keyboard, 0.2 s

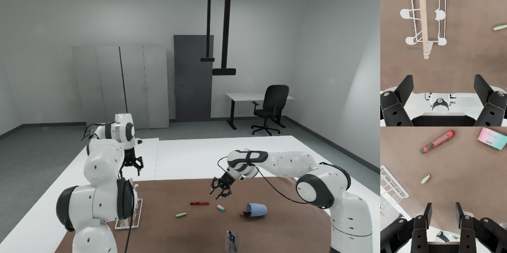R 147 824 972, -61 78 -16, 76 51 -41, 42. L -324 639 903, 5 99 -15, 99 -3 13, 88. Camera 976, 0 36 93, 100 0 0

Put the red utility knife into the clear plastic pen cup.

R> a6 f9 w14 k4 e7 l1 x1
